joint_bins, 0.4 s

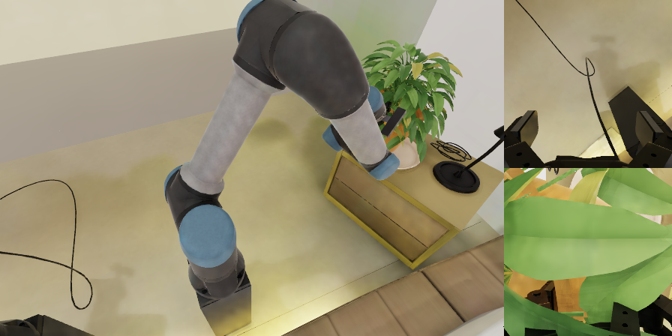R joints -267 -57 109 -187 -78 78, 227 -954 564, 25 -69 -68, -24 64 -73, 33. L joints -203 -117 116 -90 -91 18, 332 250 751, 1 -2 -100, -66 -75 1, 85. Camera -279 -233 1152, 62 -26 -74, -39 -92 0

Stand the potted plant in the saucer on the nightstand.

124 142 109 132 122 134 1 128 128 128 128 128 128 255
